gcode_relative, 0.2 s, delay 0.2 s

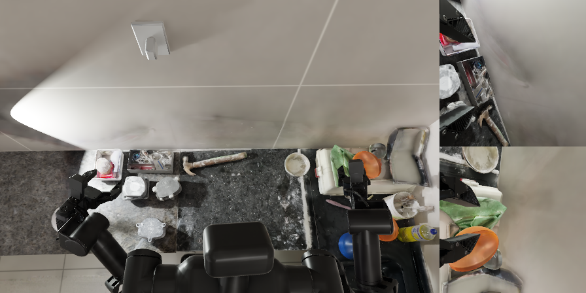R 415 -489 242, 69 -24 -68, -3 -95 30, 49. L 372 451 291, 76 -29 -58, -36 -93 -2, 103. Camera 43 25 1434, 36 1 -93, 1 -100 -1

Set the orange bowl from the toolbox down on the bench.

T1 G91 G1 X0.7 Y-0.4 Z-0.2 A-0.2 B0.0 C-0.1 S43.6
